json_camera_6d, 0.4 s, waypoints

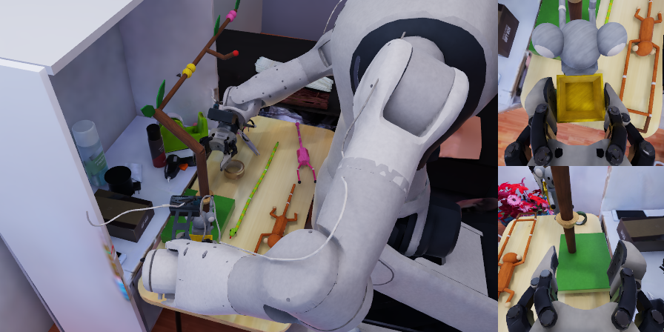R -107 -3 1183, -36 76 -54, -93 -25 27, 71. L -112 178 1021, 6 -3 100, 100 1 -6, 61. Camera 957, 0 -73 -69
{"right": {"position": [-0.107, -0.003, 1.183], "rotation": [-0.065, -0.602, -0.796, -0.930, -0.252, 0.267], "gripper": 0.071}, "left": {"position": [-0.112, 0.178, 1.021], "rotation": [0.005, -0.999, -0.032, 0.998, 0.007, -0.064], "gripper": 0.061}}

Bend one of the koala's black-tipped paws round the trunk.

{"right": {"position": [-0.107, -0.003, 1.183], "rotation": [-0.066, -0.602, -0.795, -0.930, -0.252, 0.268], "gripper": 0.070}, "left": {"position": [-0.113, 0.160, 1.039], "rotation": [0.005, -1.000, -0.029, 0.998, 0.007, -0.067], "gripper": 0.022}}
